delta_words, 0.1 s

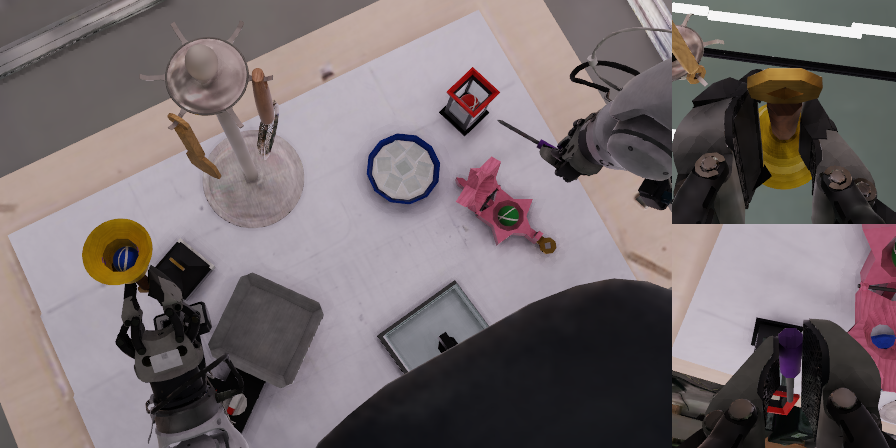R 299 1021 317, -13 98 17, -53 8 -85, 10. L -220 894 131, -26 -40 88, -96 -1 -29, 14. Camera 1134, 0 98 21, 100 0 0

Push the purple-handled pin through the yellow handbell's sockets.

R left 19 up 24 near 9 tipaway 2 ccw 4 tipright 1 close 10 L right 16 down 5 away 21 tipaway 0 close 14
